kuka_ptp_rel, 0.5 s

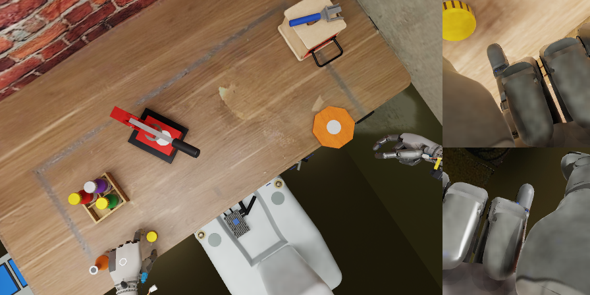R joints -113 -25 51 -114 10 -30 51, 208 -473 29, 13 83 -54, -27 56 78, 33, tips -67 -140 232, -64 -184 233, -33 -144 134, -12 -146 130, 7 -153 122. L joints 94 40 -24 -124 51 -20 -31, 378 311 39, 0 -1 -100, 100 0 0, 54, tips -61 132 220, -60 198 221, -24 149 122, -4 151 119, 16 156 110. Camera 450 -7 979, 6 -5 -100, -55 -83 1

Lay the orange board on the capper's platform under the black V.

R: PTP_REL {A1 6.74, A2 3.82, A3 -2.09, A4 0.65, A5 7.82, A6 -16.03, A7 -1.23}
R: GRIP(32.2)
L: PTP_REL {A1 0.46, A2 -0.08, A3 0.41, A4 -0.64, A5 0.91, A6 0.35, A7 0.00}
L: GRIP(53.0)
